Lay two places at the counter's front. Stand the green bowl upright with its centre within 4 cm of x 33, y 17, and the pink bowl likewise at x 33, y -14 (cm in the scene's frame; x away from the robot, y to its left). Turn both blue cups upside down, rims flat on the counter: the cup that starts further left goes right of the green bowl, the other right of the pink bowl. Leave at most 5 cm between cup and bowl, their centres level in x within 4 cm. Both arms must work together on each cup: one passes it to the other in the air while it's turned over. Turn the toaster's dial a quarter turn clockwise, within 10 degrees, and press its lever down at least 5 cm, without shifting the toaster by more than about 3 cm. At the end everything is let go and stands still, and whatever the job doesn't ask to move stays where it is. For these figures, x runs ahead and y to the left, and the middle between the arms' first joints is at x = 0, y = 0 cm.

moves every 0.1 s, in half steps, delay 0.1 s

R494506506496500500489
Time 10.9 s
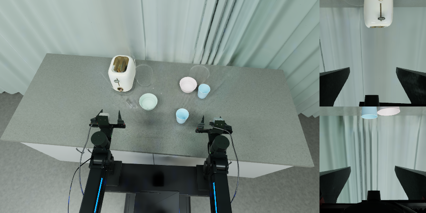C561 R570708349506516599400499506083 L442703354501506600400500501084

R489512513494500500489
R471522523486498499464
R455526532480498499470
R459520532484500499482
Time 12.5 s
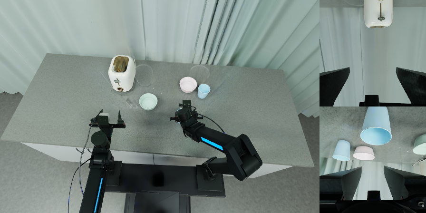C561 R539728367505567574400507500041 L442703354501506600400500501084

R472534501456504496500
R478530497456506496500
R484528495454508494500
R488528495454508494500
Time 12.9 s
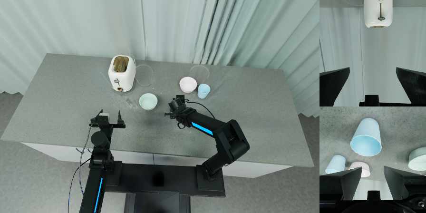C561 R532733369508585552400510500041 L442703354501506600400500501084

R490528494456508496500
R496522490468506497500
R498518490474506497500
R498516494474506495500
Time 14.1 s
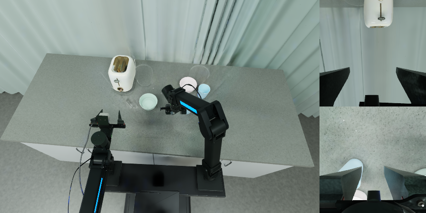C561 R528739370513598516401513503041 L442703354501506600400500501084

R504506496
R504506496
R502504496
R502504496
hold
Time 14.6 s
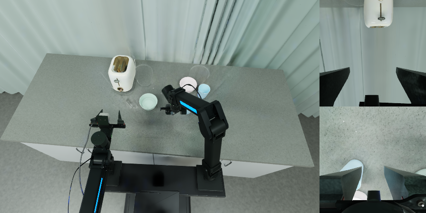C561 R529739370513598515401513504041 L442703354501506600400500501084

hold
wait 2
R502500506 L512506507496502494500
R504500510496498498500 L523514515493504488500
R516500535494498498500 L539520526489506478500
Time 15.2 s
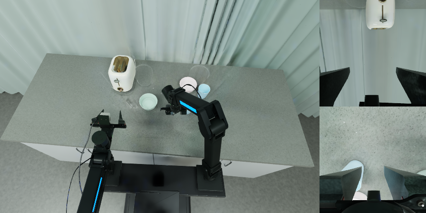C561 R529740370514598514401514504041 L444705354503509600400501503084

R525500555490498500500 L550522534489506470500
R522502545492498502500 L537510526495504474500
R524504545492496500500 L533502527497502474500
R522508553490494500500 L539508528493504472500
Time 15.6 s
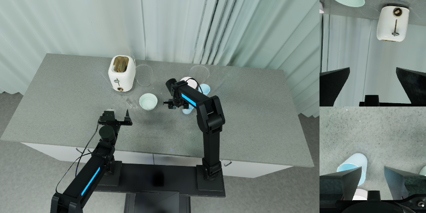C561 R533740379514598510401514504041 L452711359510518598401515507084

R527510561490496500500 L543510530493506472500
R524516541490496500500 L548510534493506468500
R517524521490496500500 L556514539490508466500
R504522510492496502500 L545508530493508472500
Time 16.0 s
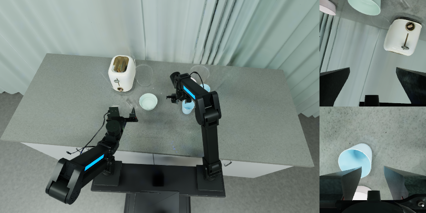C561 R537743389514599505401514503041 L461716365517526595405531509084

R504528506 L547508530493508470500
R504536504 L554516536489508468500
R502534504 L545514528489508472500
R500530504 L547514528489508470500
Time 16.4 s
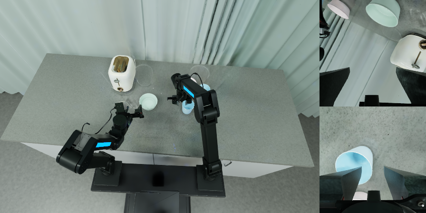C561 R539749389514599502401514501041 L470721370527530592413548510084

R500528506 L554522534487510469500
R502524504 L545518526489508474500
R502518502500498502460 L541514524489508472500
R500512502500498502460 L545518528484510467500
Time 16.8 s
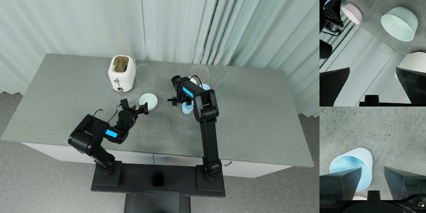C561 R539753389514599502401514501034 L479724376536532587422562509084

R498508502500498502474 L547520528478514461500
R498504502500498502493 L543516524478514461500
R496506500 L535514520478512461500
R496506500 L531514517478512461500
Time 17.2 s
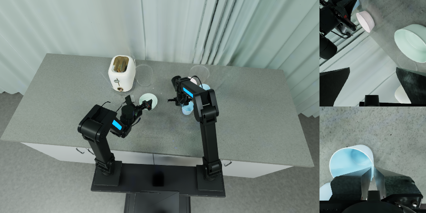C561 R540754389515599503401515501004 L487728381550533580439579505084

R496506500 L527512515478512461500
R496504500 L525510513478514461500
R496490500 L523508511478514459500
R496474502 L523506511478514461500
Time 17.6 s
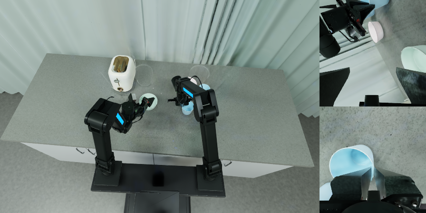C561 R540754389514599503401514500004 L492730384564530571460592497084

R492464500503502512497 L522504509478514461500
R492454500507502520497 L523504511478514461500
R490454500511504530497 L518504509483510469500
R484458503516504535497 L516504509487508477500
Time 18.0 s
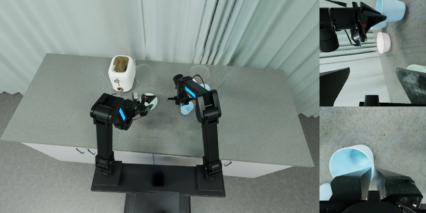C561 R538749389504600504400503502004 L497731386576523561482597486084

R476460505518504539497 L508502506493504488500
R474460505518502541497 L502504500498502494500
R472462507518502543497 L498504500
R472462507518504543497 L498504500
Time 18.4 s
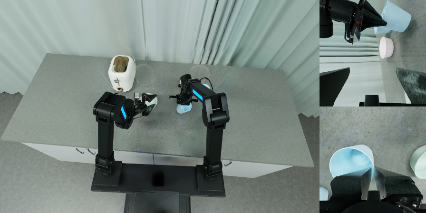C561 R534744388479597512403478505004 L499731387579519558489598483084

R470462507518504543497 L496504500
R470460507518504543497 L496504500
R470458507518504543497 L498504498
R470458507520504543497
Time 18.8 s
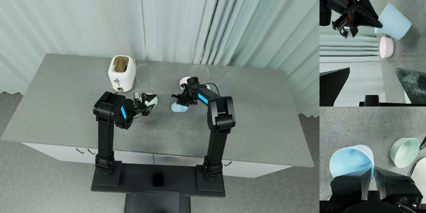C561 R529740387454586521412452504004 L498732387579519558490598483084

R470458509520506543497
R468458509520506543497
R470456509520504545497
R470454509520504545497
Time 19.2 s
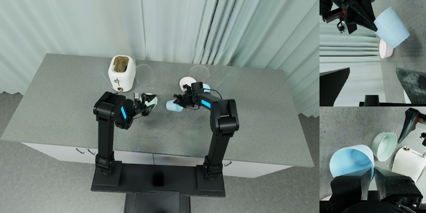C561 R525736386434569530429430502004 L498732387579519558490598483084

R474456511520504545497
R474456511520504545497
R476458511520504545497
R478462509518504543497
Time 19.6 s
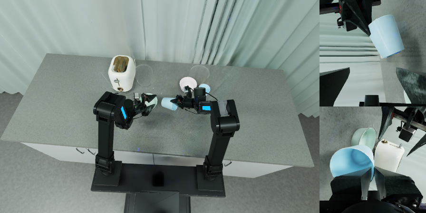C561 R520731386419545538451413497004 L498732387579519558490598483084

R486466509515504529497
R490468508513504523497
R488470509513504523497
R486472505513502527497
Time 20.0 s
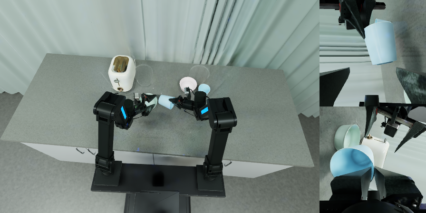C561 R518728387413524543470405492004 L498732387579519558490598483084

R488474505511502520497
R490472504511502516497
R488474505509502516497
R490480502507502512497
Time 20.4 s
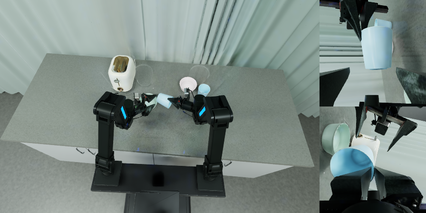C561 R516726387411512544481403488004 L498732387579519558490598483084

R496482504506502506497
R500486506
R500490506
R500492506
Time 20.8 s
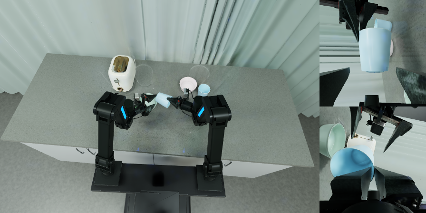C561 R516725387411510544483402487004 L498732387579519558490598483084

R500492506
R500492506
R500494504
R500496502
R500496502
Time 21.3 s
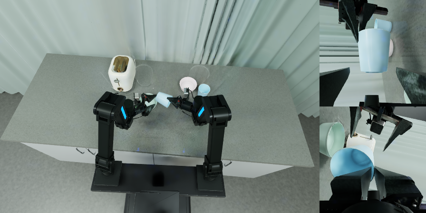C561 R516725387411509545483402487004 L498732387579519558490598483084

hold
hold
hold
hold
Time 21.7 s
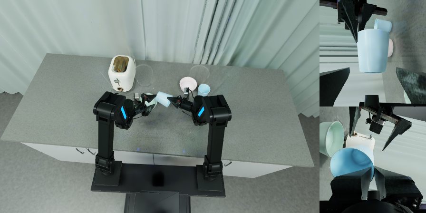C561 R516724387411509545483402486004 L498732387579519558490598483084

hold
L508500506500502500500
L515502513500506502500
L519504517498508502500
L521508515498508502500
L521510513498506500500
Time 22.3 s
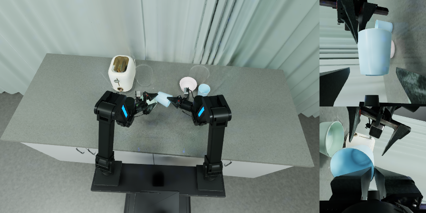C561 R516724387411509545483402486004 L502732390581519555488598484084

L521510513498506500500
L512506509
L510504508
L510504508
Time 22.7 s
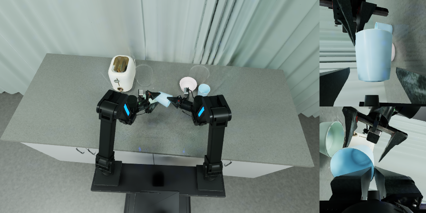C561 R516724387411509545483402486004 L504733391583519553488598484084

L512506509
L508506508
L506506508
L508504510
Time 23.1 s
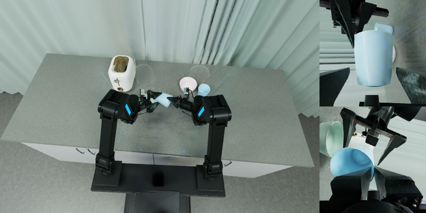C561 R516724387411509545483402486004 L506733392583519552488598484084

L508504510
L504504506498498500465
L500504504496498500465
L498504504498498500477
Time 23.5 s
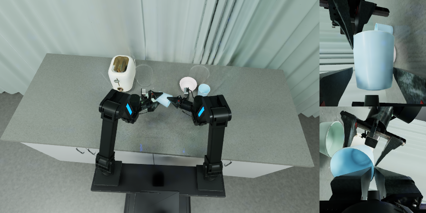C561 R516724387411509545483402486004 L508733393583519553488598484069

L500502502498498500486
L498500502498498500486
L498500502498500500486
R500500498500500500527
R500500498500500500527
R500500498500500500520
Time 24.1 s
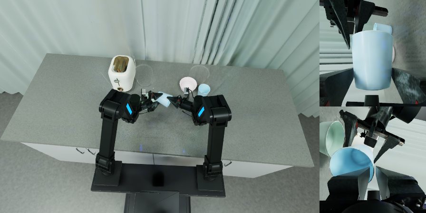C561 R516724387411509545483402486018 L508734393583520552487598483064

L500496502
R514498491 L500496502
R529498485 L500496502
R547498480502498496500 L498500498504500502490
